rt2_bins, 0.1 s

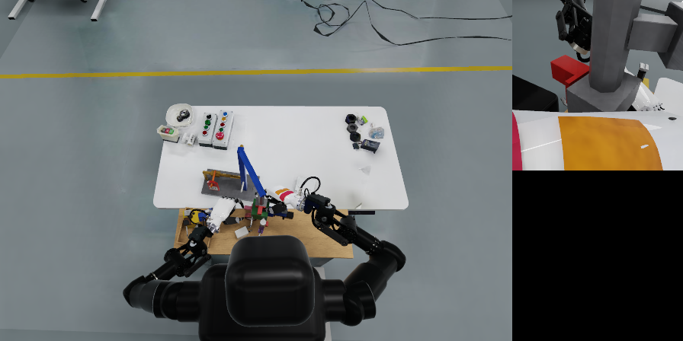R 331 -1 221, -38 84 -37, 88 46 13, 20, tips -70 114 181, -80 164 200, -69 120 144, -87 119 134, -108 124 126. L 346 75 91, 0 -83 -56, 100 -4 7, 39, tips -1 137 172, 4 198 183, 17 144 132, 32 153 122, 53 161 116. Camera -15 8 1237, 44 1 -90, 1 -100 -1

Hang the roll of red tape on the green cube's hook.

0 128 128 128 128 128 128 244 128 128 128 128 128 128 128 128 128 128 128 128 128 128 128 128 128 127 129 126 128 158 128 128 128 128 128 128 128 128 128 128 128 128 128 128 128
